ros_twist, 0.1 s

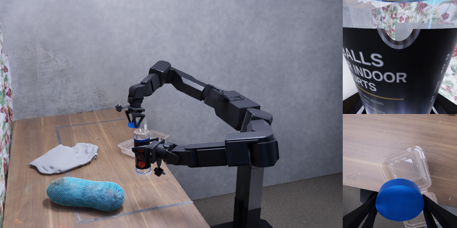R 562 -238 165, 12 10 -99, 18 -98 -7, 64. L 657 222 252, 71 -71 0, 71 71 0, 60. Base. Camera 988 1550 888, -31 -89 -34, -94 33 0

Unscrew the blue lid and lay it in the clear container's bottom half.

right_twist: {linear: {x: -0.009, y: -0.010, z: -0.036}, angular: {x: -0.15, y: 0.16, z: -0.57}}
right_gripper: {position: 0.024}
left_twist: {linear: {x: 0.000, y: -0.001, z: 0.004}, angular: {x: 0.00, y: 0.00, z: 0.00}}
left_gripper: {position: 0.019}
cmd_vel: {linear: {x: 0.000, y: 0.000}, angular: {z: 0.00}}
